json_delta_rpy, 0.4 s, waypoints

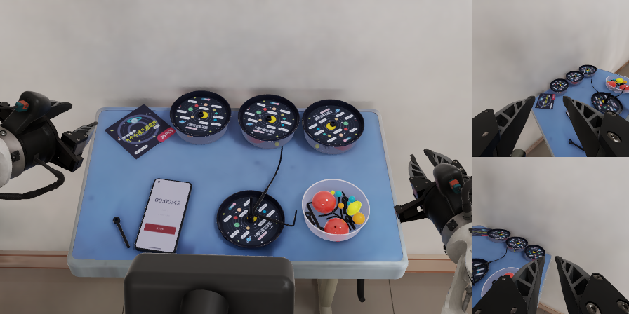R 449 -282 234, 94 23 -24, 30 -90 32, 20. L 477 246 267, 80 -40 -45, -52 -83 -19, 49. Camera -142 -31 976, 62 3 -79, 5 -100 0

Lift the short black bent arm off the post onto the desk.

{"right": {"position": {"x": -16.8, "y": 25.6, "z": -20.3}, "rotation": {"roll": -23.9, "pitch": -7.2, "yaw": 6.0}}, "left": {"position": {"x": 15.8, "y": -78.1, "z": 5.1}, "rotation": {"roll": 14.4, "pitch": 12.2, "yaw": -18.3}, "grip": 0.59}}
